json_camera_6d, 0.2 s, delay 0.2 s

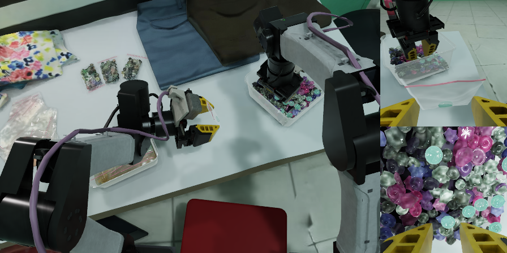R 225 -88 783, 22 34 91, 67 63 -39, 25. L 49 -19 697, 97 -12 20, 21 87 -46, 48. Camera 745, -12 -43 -90
{"right": {"position": [0.225, -0.088, 0.783], "rotation": [0.714, -0.695, 0.086, 0.665, 0.634, -0.394], "gripper": 0.025}, "left": {"position": [0.049, -0.019, 0.697], "rotation": [0.119, -0.486, -0.866, 0.206, 0.865, -0.457], "gripper": 0.048}}

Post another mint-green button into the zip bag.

{"right": {"position": [0.225, -0.078, 0.796], "rotation": [0.718, -0.691, 0.089, 0.659, 0.632, -0.407], "gripper": 0.025}, "left": {"position": [0.049, -0.019, 0.697], "rotation": [0.119, -0.485, -0.866, 0.207, 0.865, -0.456], "gripper": 0.044}}
